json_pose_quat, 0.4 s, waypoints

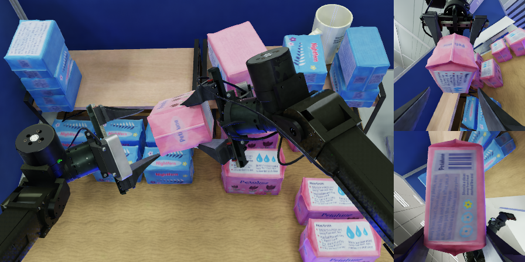R 368 55 325, 21 84 -51, -61 -29 -74, 69. L 372 142 283, 49 -87 -7, -62 -30 -72, 88. Camera 5 -5 859, 54 8 -83, 5 -100 -6
{"right": {"position": [0.368, 0.055, 0.325], "rotation": [0.490, -0.801, 0.335, 0.074], "gripper": 0.069}, "left": {"position": [0.372, 0.142, 0.283], "rotation": [0.083, 0.436, -0.587, 0.677], "gripper": 0.088}}

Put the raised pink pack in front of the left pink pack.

{"right": {"position": [0.368, 0.055, 0.324], "gripper": 0.029}, "left": {"position": [0.395, 0.101, 0.282], "rotation": [0.081, 0.433, -0.586, 0.680]}}
